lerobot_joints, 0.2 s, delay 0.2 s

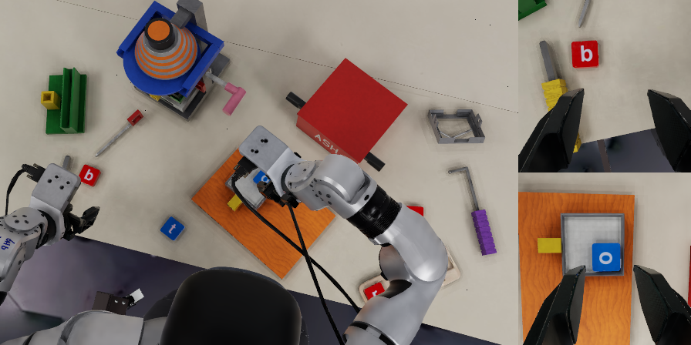R joints -82 -39 52 -3 90 80 -16, 280 -6 77, 20 38 -90, 88 -47 0, 39. L joints 31 64 38 -32 -64 61 -8, 176 285 61, 52 -13 -85, -26 -97 -1, 52. Camera 85 -28 911, 23 5 -97, 21 -98 0
{"right_j1.pos": -81.9, "right_j2.pos": -39.3, "right_j3.pos": 52.1, "right_j4.pos": -3.4, "right_j5.pos": 90.3, "right_j6.pos": 80.1, "right_j7.pos": -15.5, "right_grip.pos": 48, "left_j1.pos": 31.0, "left_j2.pos": 63.9, "left_j3.pos": 37.6, "left_j4.pos": -32.0, "left_j5.pos": -63.6, "left_j6.pos": 60.8, "left_j7.pos": -8.0, "left_grip.pos": 63}

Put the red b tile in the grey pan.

{"right_j1.pos": -81.9, "right_j2.pos": -39.3, "right_j3.pos": 52.1, "right_j4.pos": -3.4, "right_j5.pos": 90.3, "right_j6.pos": 80.1, "right_j7.pos": -15.5, "right_grip.pos": 47, "left_j1.pos": 12.7, "left_j2.pos": 77.2, "left_j3.pos": 27.3, "left_j4.pos": -14.9, "left_j5.pos": -72.7, "left_j6.pos": 69.4, "left_j7.pos": -6.1, "left_grip.pos": 64}
